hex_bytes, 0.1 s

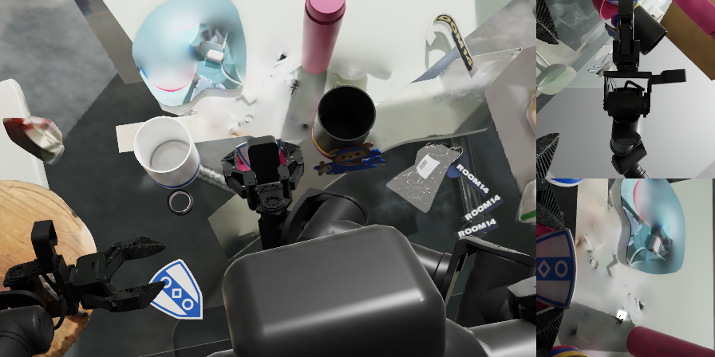R -18 1230 319, -13 69 71, 98 0 18, 85. L -155 1126 87, 98 -2 20, 13 -71 -69, 94. Camera 1275, 0 98 20, 100 0 0

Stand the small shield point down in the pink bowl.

7F47FF80D800800800369800800800800800800003
